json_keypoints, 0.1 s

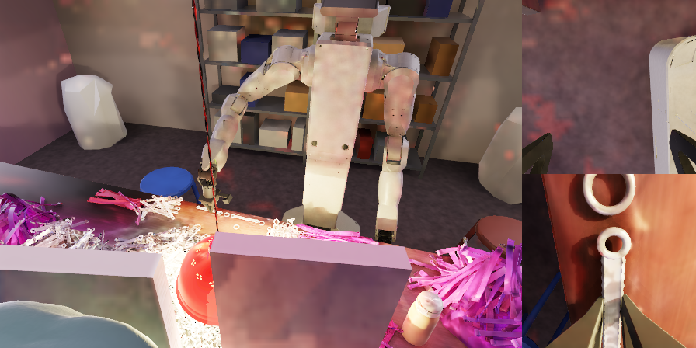R 248 -495 15, 0 -1 -100, 100 -6 0, 14. L 116 333 -320, 18 8 -98, -12 -99 -10, 89. Base. Camera 1266 34 986, -79 -22 -57, -27 96 0
{"right": {"points": [248.1, -494.6, 134.9, 230.9, -494.3, 14.9, 265.0, -496.4, 14.9]}, "left": {"points": [94.9, 323.7, -202.2, 109.8, 279.1, -325.4, 122.7, 387.1, -314.4]}, "base": [0.0, 0.0, 0.000]}

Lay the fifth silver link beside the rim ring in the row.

{"right": {"points": [247.8, -494.0, 134.5, 224.0, -493.3, 14.5, 271.4, -496.1, 14.5]}, "base": [-0.1, 0.0, 0.001]}
